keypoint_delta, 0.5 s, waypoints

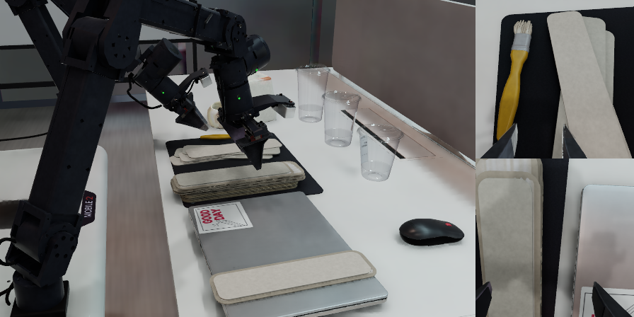R 22 381 887, 23 97 8, 31 1 -95, 80. L -84 413 1150, 71 70 10, 15 -1 -99, 36. Camera 475, 0 40 92, 100 0 0

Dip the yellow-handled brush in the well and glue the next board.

R485508541503501494498501502 L482519548521472497528472489
